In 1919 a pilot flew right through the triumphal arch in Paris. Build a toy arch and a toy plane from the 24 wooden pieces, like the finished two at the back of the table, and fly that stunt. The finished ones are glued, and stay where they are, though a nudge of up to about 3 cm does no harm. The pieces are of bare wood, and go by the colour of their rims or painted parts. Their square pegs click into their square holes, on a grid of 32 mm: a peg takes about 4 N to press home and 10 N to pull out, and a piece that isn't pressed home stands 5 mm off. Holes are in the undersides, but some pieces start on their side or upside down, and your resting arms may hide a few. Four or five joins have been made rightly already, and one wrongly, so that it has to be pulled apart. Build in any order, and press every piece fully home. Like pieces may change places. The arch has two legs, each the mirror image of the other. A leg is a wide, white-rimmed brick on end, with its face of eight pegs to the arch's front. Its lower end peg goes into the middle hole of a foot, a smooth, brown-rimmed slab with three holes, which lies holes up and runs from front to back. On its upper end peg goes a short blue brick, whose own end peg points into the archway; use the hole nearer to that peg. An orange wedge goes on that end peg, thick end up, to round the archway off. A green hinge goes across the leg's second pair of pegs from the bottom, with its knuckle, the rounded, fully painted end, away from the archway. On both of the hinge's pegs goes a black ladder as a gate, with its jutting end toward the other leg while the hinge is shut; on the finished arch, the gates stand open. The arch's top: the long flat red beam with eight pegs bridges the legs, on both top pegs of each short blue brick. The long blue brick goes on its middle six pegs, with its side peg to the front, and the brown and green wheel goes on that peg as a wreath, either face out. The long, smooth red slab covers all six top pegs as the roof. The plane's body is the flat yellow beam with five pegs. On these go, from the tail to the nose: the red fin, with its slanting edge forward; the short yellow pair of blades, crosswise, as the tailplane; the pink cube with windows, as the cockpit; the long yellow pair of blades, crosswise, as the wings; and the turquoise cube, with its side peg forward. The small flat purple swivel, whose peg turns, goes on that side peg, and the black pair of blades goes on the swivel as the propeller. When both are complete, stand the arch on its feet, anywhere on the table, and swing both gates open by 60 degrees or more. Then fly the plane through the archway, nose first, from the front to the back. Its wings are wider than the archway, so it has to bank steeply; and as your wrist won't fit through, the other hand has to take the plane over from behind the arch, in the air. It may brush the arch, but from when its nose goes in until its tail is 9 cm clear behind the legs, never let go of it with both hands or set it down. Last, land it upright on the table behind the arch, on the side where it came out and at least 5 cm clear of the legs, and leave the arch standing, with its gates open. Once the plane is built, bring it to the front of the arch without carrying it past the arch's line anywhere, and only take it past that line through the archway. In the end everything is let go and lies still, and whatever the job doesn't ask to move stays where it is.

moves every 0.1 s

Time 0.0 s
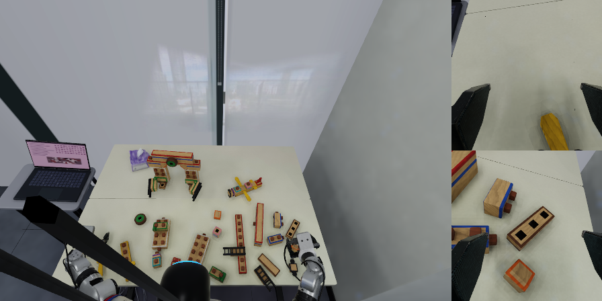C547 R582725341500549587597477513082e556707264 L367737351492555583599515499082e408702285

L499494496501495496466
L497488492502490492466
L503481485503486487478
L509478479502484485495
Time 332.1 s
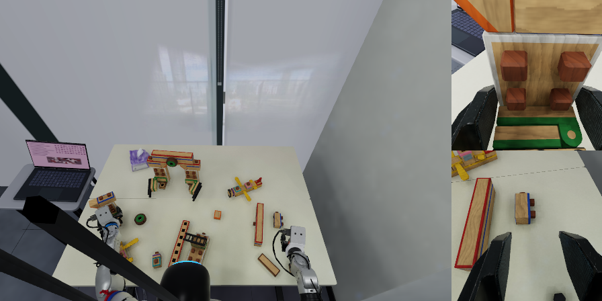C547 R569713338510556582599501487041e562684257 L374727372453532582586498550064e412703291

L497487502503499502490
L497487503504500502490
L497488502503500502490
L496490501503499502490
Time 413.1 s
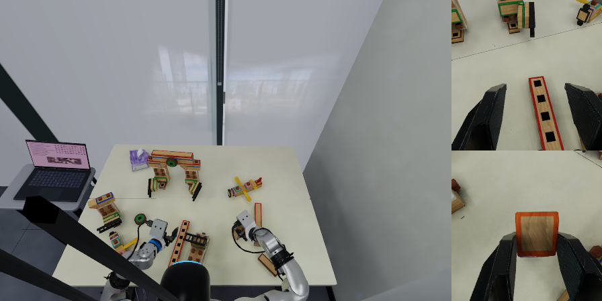C547 R520729353455572553577501564031e557691289 L451714348529547583594501467053e413712284

R500502500
hold
hold
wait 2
R500505499500500501490
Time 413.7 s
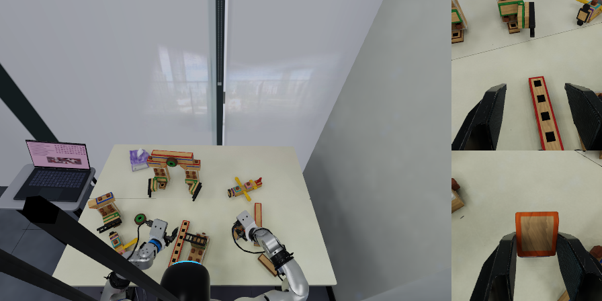C547 R520729353455572553577501564031e557691289 L451714348529547583594501467053e413712284

R501509498
R502510497499501501490
R503511496497501499490
R503510495496501499490
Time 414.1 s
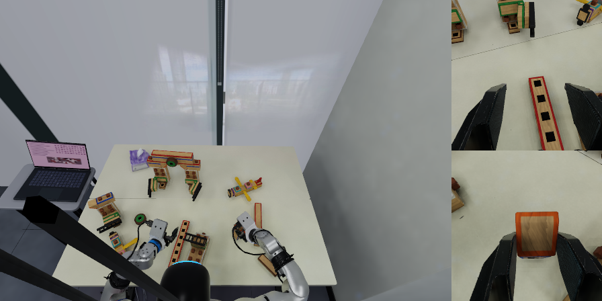C547 R520731352454571554577502564031e557692288 L451714348529547583594501467053e413712284

R502509496497501499490
R502506496
R502506496
R502506496497500499490
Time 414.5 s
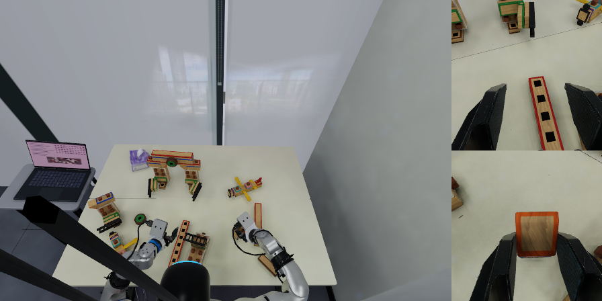C547 R520731352453570554577502564031e557692288 L451714348529547583594501467053e413712284

R501505498498500500490
R499503499499500500490
R498499500500499500490
R498496500
R498496500
R498497500
R499497501
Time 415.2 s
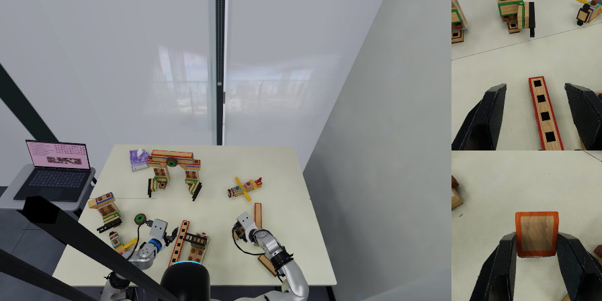C547 R520731352454571553577502564031e557692288 L451714348529547583594501467053e413712284

R499497501
R499497501
R498497501
R499497501
R499497501
R499497502
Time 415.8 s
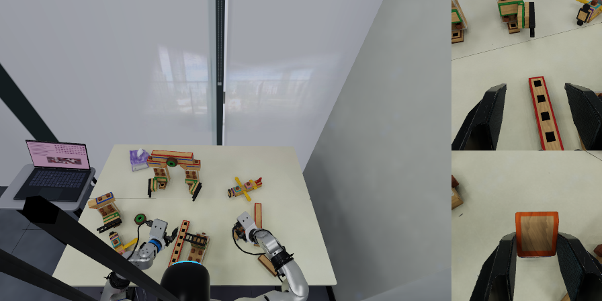C547 R520731352454572553577502564031e557692288 L451714348529547583594501467053e413712284

R500498502
R500498501
R499498501
R499498501
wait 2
